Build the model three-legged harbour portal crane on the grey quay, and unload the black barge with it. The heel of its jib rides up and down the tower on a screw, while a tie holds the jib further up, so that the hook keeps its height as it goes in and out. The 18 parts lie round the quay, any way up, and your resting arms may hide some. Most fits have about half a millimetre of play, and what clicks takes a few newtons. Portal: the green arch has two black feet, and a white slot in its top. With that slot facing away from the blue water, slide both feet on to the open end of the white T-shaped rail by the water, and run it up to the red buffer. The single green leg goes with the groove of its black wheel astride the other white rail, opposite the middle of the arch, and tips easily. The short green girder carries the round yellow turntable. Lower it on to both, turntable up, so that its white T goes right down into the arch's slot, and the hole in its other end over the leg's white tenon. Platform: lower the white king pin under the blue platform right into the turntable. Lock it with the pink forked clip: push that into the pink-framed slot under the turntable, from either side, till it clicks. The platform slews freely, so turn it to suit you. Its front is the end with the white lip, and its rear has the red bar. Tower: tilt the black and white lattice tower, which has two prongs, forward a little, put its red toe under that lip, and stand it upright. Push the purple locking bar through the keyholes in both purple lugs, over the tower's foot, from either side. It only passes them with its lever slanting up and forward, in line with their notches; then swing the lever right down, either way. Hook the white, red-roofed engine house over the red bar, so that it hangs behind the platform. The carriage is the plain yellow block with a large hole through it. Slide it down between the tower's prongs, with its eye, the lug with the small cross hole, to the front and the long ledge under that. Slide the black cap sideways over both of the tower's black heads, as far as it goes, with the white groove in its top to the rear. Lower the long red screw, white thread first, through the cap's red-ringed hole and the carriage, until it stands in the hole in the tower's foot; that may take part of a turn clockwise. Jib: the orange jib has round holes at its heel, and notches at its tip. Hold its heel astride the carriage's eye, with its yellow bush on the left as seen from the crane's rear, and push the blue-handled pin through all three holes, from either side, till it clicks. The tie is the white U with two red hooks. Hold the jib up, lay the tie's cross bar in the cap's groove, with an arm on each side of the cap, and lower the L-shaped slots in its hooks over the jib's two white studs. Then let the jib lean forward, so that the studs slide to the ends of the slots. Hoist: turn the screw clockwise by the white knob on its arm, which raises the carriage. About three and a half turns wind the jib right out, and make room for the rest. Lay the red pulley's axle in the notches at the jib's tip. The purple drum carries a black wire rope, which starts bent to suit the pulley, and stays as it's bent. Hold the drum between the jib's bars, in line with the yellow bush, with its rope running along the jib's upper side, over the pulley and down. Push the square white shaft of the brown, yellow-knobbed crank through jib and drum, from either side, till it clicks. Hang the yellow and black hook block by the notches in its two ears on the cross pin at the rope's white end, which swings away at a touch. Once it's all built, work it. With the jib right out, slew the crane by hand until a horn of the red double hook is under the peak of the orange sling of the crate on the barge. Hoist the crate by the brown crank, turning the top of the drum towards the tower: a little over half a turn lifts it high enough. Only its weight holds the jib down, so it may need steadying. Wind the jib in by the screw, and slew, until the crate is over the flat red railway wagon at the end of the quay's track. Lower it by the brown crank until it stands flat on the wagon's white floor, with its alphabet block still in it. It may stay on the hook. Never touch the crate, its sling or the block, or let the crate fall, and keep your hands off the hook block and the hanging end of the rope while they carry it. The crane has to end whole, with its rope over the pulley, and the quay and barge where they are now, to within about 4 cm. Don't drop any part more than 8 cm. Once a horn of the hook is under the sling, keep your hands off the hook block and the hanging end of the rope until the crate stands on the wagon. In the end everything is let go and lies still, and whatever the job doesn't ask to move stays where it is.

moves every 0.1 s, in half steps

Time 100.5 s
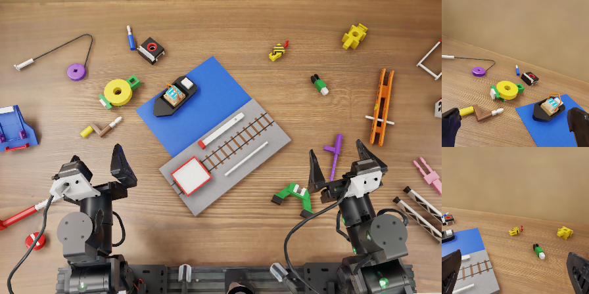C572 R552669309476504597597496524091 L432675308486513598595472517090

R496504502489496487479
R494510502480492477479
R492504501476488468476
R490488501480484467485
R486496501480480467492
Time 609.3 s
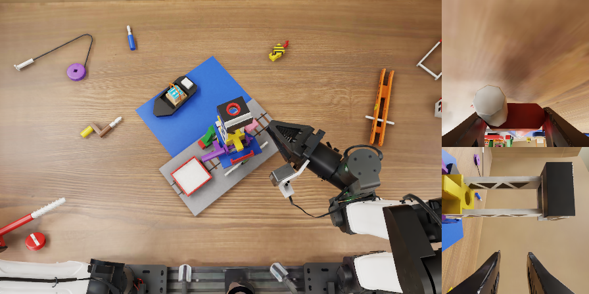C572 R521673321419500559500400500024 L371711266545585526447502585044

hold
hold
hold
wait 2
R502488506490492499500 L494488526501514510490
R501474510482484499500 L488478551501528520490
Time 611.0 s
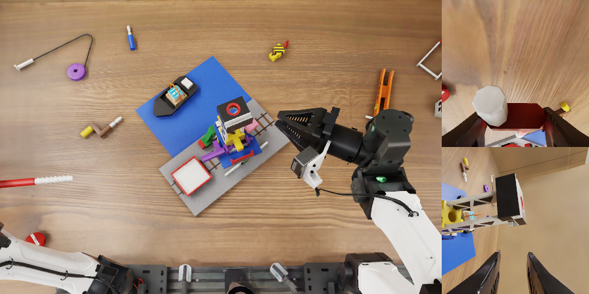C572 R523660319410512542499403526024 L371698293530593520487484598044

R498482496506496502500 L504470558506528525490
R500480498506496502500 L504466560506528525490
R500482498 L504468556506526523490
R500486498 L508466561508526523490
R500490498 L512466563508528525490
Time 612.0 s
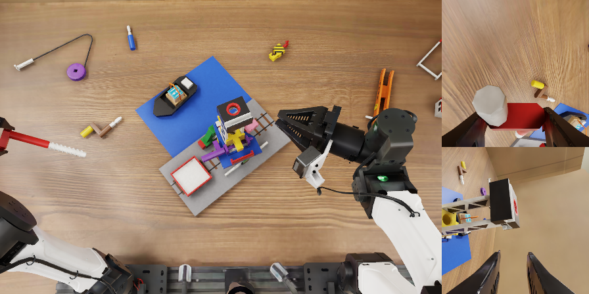C572 R523657319409510540500403524024 L381683317516596524528472592044

L526458558512526523490
L528458556512526523490
L532456556512526523490
L534454557514526523490
L534454555515524521490
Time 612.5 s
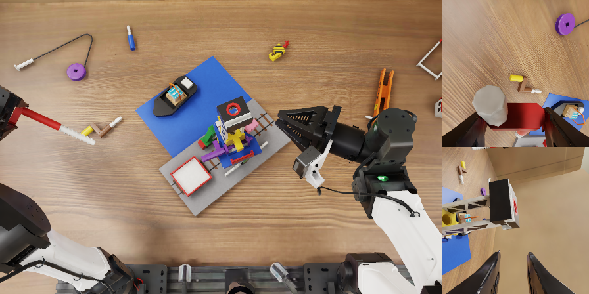C572 R523657319409510540500403524024 L391674328511595530548468582044

L536452553515524521490
L541450551517524521490
L543450551517524521490
L547446547519524521490
L547446547519524521490
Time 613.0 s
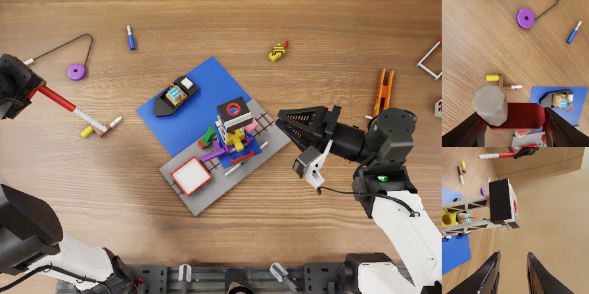C572 R523657319409510540500403524024 L402665337509592538564465568044

L549446544519524521490
L551444542519524519490
L553444538519524519490
L553444538521524520490
L534460528517516515490
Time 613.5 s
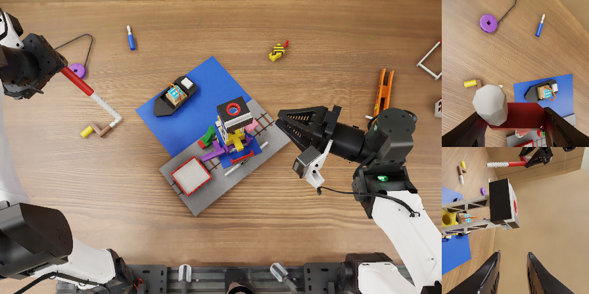C572 R523657319409510540500403524024 L416654343510588547578464551044

L534458524517516513490
L540456525517516513490
L558446528521522516490
L542454525517516513490
L541452519519514513490
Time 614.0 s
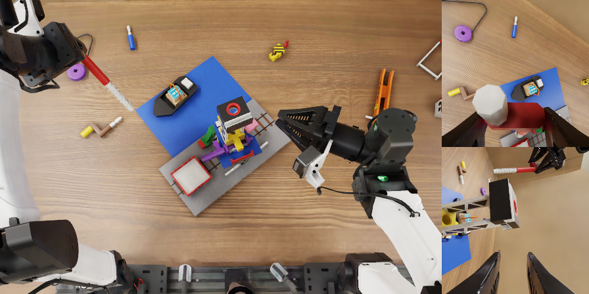C572 R523657319409510540500403523024 L427647346512584553586464537044

L543452517519516513490
L559446518521520514490
L543454517519514511490
L541452515519514511490
L545450511521516512490
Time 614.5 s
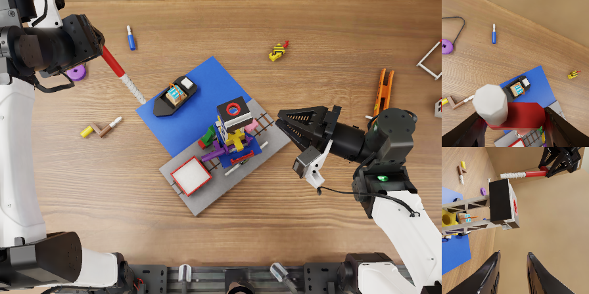C572 R523657319409510540500403523024 L438638347516579559591465521044

L559442510523520512490
L545452509519514509490
L544448505521514510490
L548448503521514510490
L560442500523518510490
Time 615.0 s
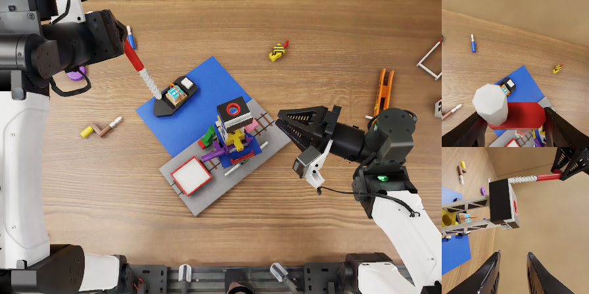C572 R523657319409510540500403523024 L451630346523573564594467505044

L542450505522512508490
L540448501522512508490
L546448497522514508490
L559442492526518508490
L542452495522512506490
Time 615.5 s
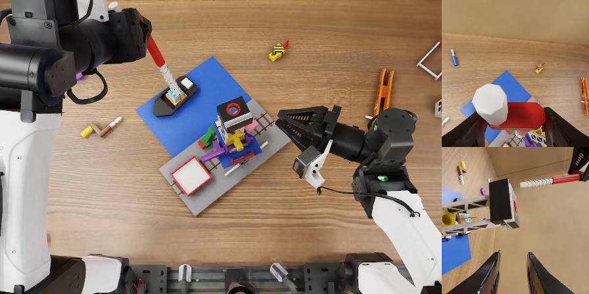C572 R523657319409510540500403523024 L463621342530566569594469488044

L539448491522512506490
L543446487522514506490
L555442482524518504490
L541454489520512503490
L545462489520514507490
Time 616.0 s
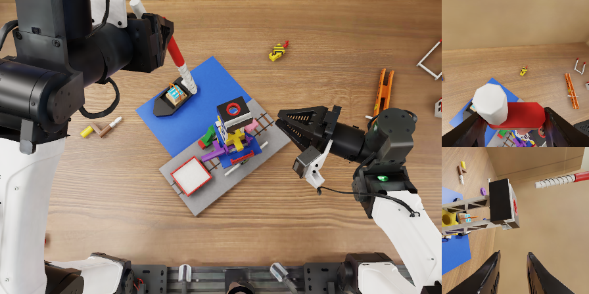C572 R523657319409510540500403523024 L473612336539559571592472473044

L557470488519516511490
L567474485521520514490
L567488487519520517490
L563502492517518521490
L556516498512514523490
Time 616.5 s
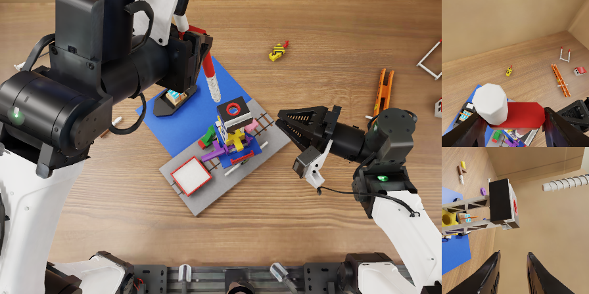C572 R523657319409510540500403523024 L488609329548556568587482453044

L537518511509506519490
L529526514507504519490
L527530516505502518490
L531534516503504518490
L529536518501502516490
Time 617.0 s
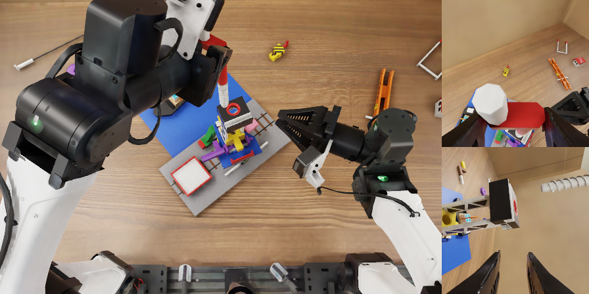C572 R523657319409510540500403523024 L494609326549556567584491446044

L525540522501502516490
L524542524499500514490
L524544524499500514490
L524540524499500514490
L524540524499500514490
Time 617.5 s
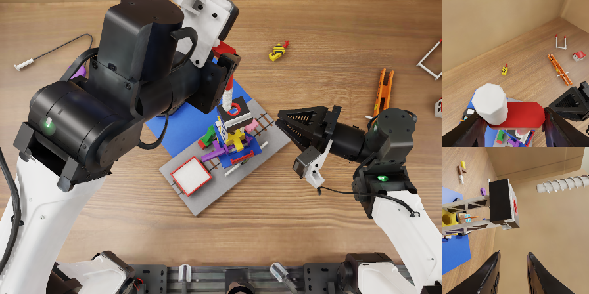C572 R523657319409510540500403523024 L497610325549557566582496443044

L522538526499498512490
L518538527497498512490
L514536529497496510490
L512536529497496510490
L512534527497494508490
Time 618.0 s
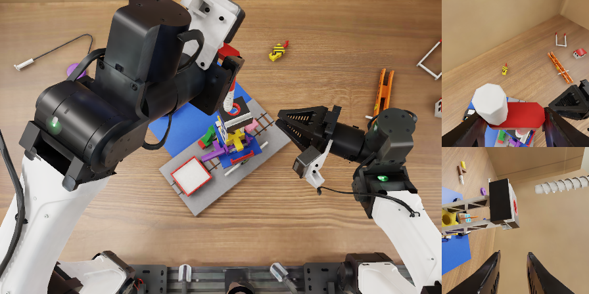C572 R523657319409510540500403523024 L498611325549558565581498442044

L512534527497494508490
L510530523495496508490
L505520516498498504490
L502506506
hold
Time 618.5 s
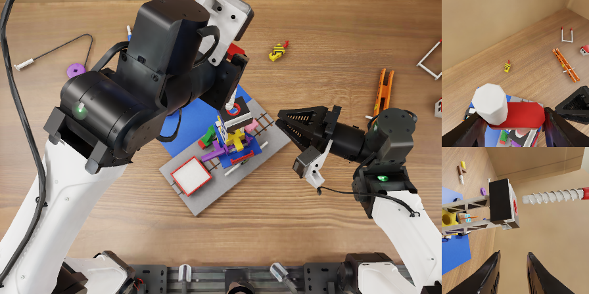C572 R523657319409510540500403523024 L500616328545561565582500443044

L496494498
L496492496
L496492498
L496492498
L498492498
L498492496
L498492496
L498492498
L498494498
L500496498
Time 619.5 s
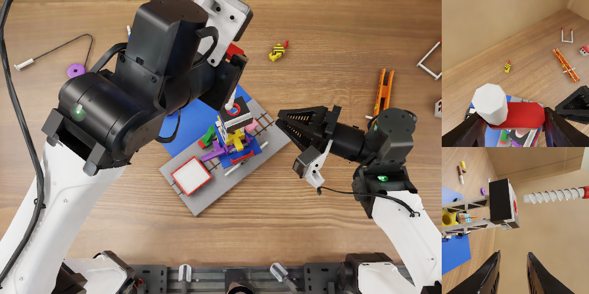C572 R523657319409510540500403523024 L499616328546561565582500443044

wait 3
L498502498502498498490
L498506496506500494490
L497512492507500492490
L499520488507502492490
L501520492
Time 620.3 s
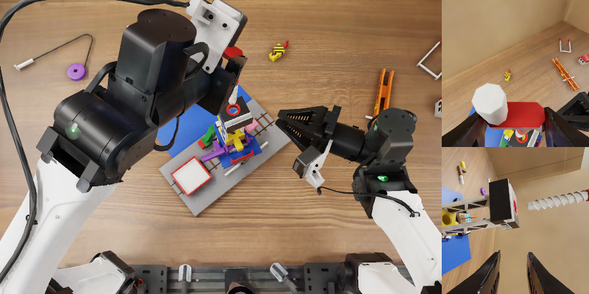C572 R523657319409510540500403523024 L499615327549553570582500443044

L500520496
L504516500
L504514500
L504514500
L504514500
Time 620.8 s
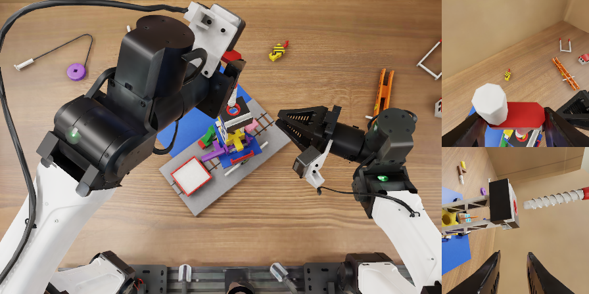C572 R523657319409510540500403523024 L499616327549553570582500443044

L504510500
L504506500
L504504500
L502504500
L502504500
L502504500
hold
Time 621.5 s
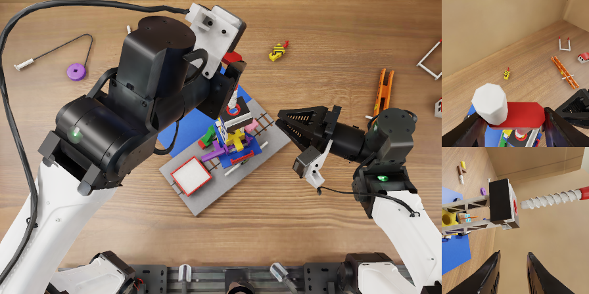C572 R523657319409510540500403523024 L499617327549553569582499443044

hold
L500504502
L500506502498498502490
L500508502
L500508504
L500510504
L500510504
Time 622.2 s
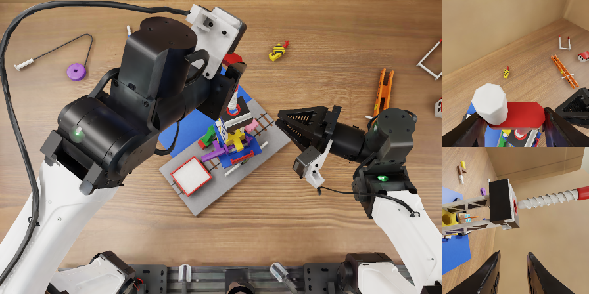C572 R523657319409510540500403523024 L499618327549554568582499443044

L498508502
L498506502
L498504502
L498502502
L496502500
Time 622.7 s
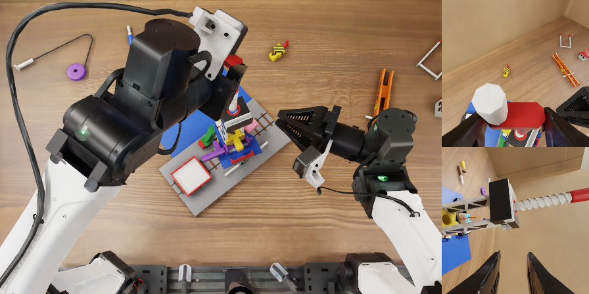C572 R523657319409510540500403523024 L499620327548555568582499443044

L496502500
L494498498
L494492498
L494492498
L494492498
L494492498
L494492498
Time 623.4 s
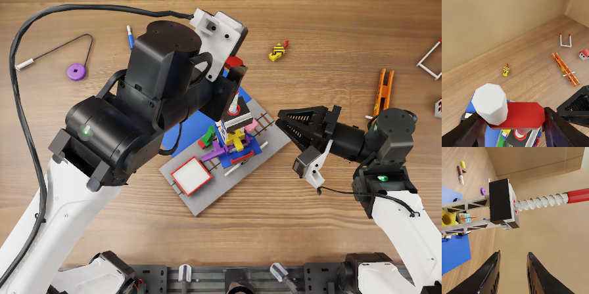C572 R523657319409510540500403523024 L499621327548555568582498443044

L494492500
L496496500
hold
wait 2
L500508502
L500518500
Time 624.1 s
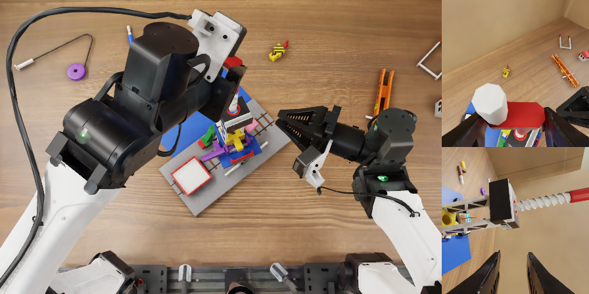C572 R523657319409510540500403523024 L499621327549554569582498443044

L498524500
L498526500
L500534502
L502542502
L504550504494500504490
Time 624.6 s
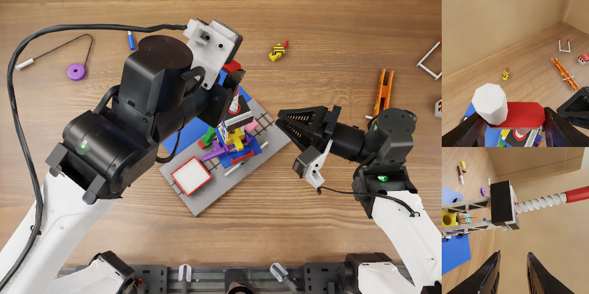C572 R523657319409510540500403523024 L499623326550551570582498443044

L504554506492500505490
L502532506
L500518502
L502518502
L500520500
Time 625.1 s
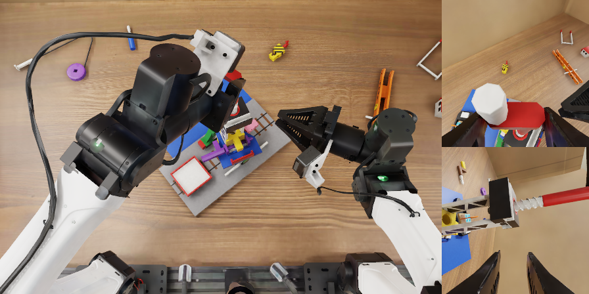C572 R523657319409510540500403523024 L499630326549554568582498443044

L500516500
L498514500
L498514500
L498510500
L498506500
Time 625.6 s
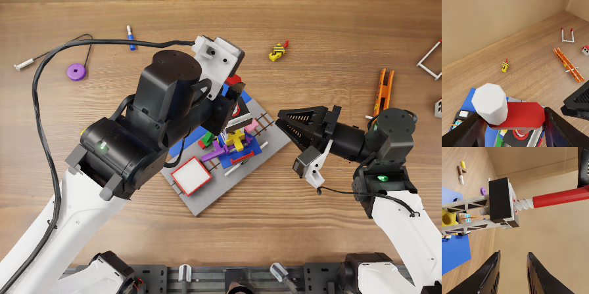C572 R523657319409510540500403523024 L499632326549554568582498443044

hold
hold
L498508502
L498516502
L498522502500500500490
L498522502
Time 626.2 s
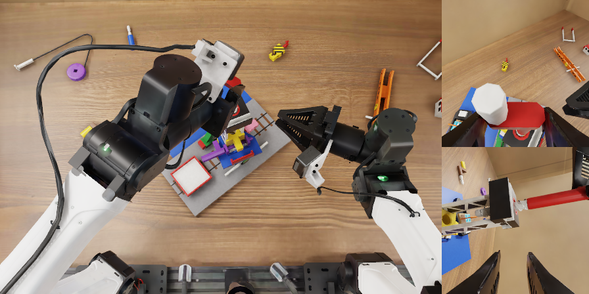C572 R523657319409510540500403523024 L499635326549554568582498443044

L498520502500502498490
L498518502
L498512500
L500512500
L500510500
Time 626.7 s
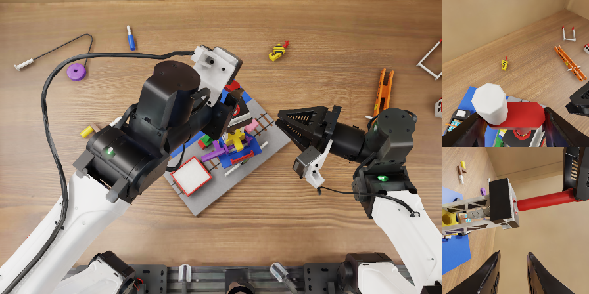C572 R523657319409510540500403523024 L499638327550553569582498443044

L500512500
L500512500
L500508500
hold
hold
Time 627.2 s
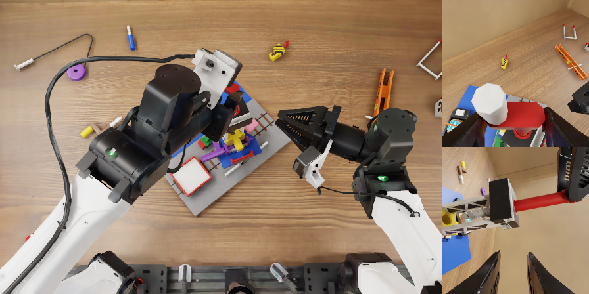C572 R523657319409510540500403523024 L499640327549554568582498443044

hold
L500508500
L500516498
L500524498
L500526500500500502490
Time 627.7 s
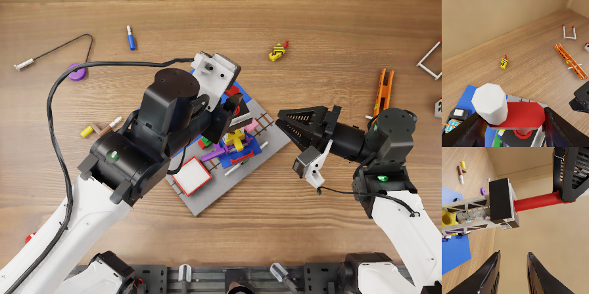C572 R523657319409510540500403523024 L499643326550553568582497442044

L502526500
L500526500
L500524500
L500522498
L500516498
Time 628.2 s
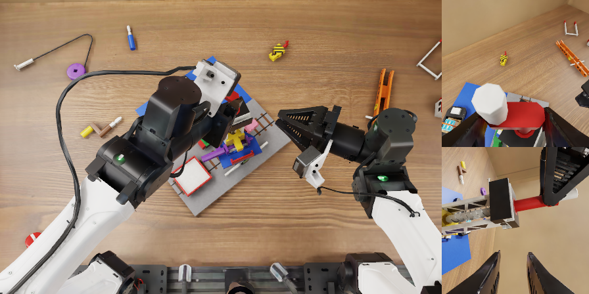C572 R523657319409510540500403523024 L499648326550553568582497442044

L500514498
L502514500
L502516500
L502516498
L502512498
